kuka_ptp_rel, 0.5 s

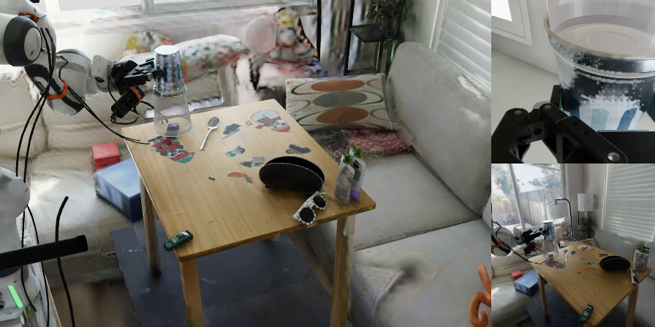R joints 37 12 15 -125 -99 71 135, 533 216 208, 67 -68 29, 71 70 0, 78. Camera 71 -1202 875, 37 75 -56, 90 -44 0

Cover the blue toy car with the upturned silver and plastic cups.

PTP_REL {A1 0.04, A2 1.01, A3 0.01, A4 -0.05, A5 0.18, A6 -0.35, A7 1.05}
GRIP(78.0)
